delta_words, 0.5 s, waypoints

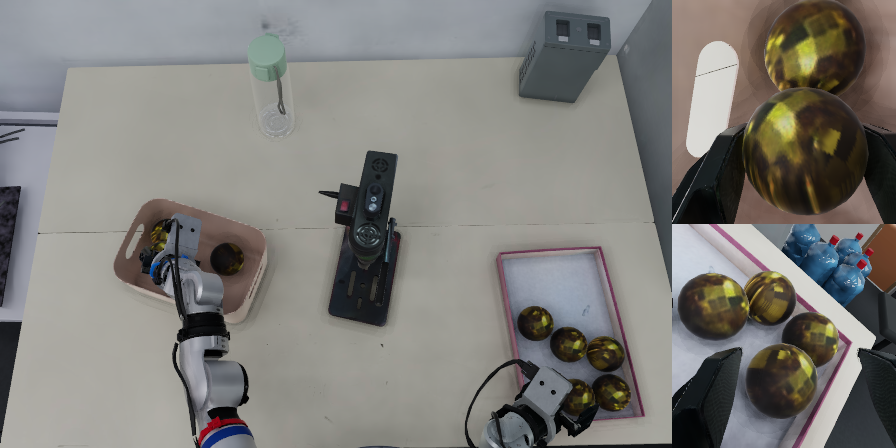R 379 991 131, 81 37 45, 58 -42 -70, 68. L -297 1027 367, -43 75 50, 85 52 -5, 57. Camera 1079, 1 92 39, 100 -1 0

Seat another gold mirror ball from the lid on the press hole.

R left 6 down 6 tipnear 1 ccw 2 tipleft 1 open 1 L right 0 close 7
